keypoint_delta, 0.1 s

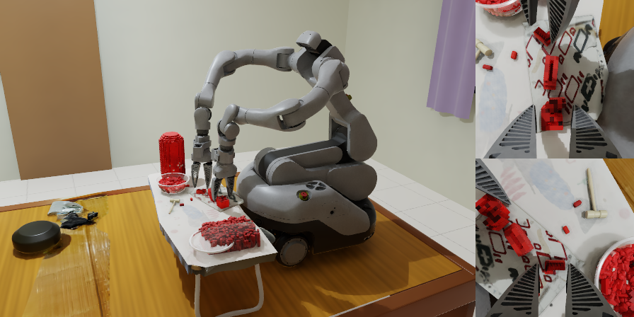R -173 810 1851, -3 98 -17, -98 0 18, 52. L -71 807 1722, -9 99 14, 86 0 52, 68. Camera 854, 0 34 94, 100 0 0

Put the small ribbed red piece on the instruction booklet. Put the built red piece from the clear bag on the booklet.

R497464511504501500495501502 L506467491505500503497501499
